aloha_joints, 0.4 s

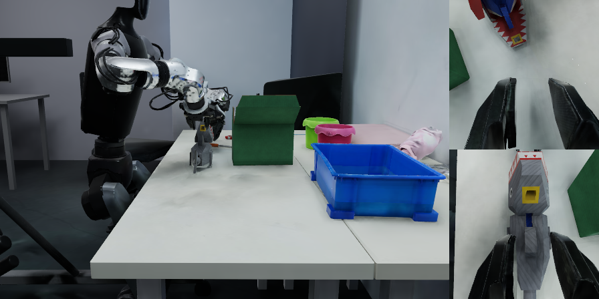R joints -36 -68 34 -30 36 36 47, 214 -67 112, 5 70 -71, 100 -7 0, 31. L joints -41 51 -46 29 -16 -36 -71, 231 97 51, -17 -75 -64, -90 39 -22, 30. Camera 307 -1138 272, -2 98 -20, 100 2 0
[-0.724, 0.893, -0.799, 0.499, -0.286, -0.621, -1.233, 0.37, -0.633, -1.186, 0.597, -0.518, 0.634, 0.624, 0.829, 0.38]

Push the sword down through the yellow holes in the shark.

[-0.843, 0.987, -0.824, 0.474, 0.057, -0.899, -1.256, 0.37, -0.644, -1.187, 0.592, -0.516, 0.641, 0.622, 0.840, 0.37]
